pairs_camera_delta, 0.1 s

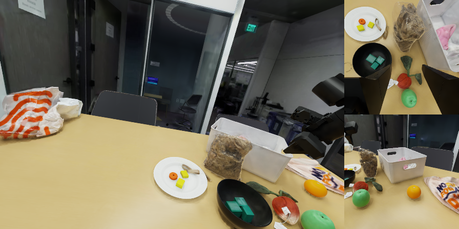R 379 105 443, -35 61 71, 77 -24 59, 55. Camera 431, 19 -93 -32

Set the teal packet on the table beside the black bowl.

position x=-46 y=+33 z=+3 rotation rx=-3.0 ry=-13.8 rz=-14.3 grip=-4
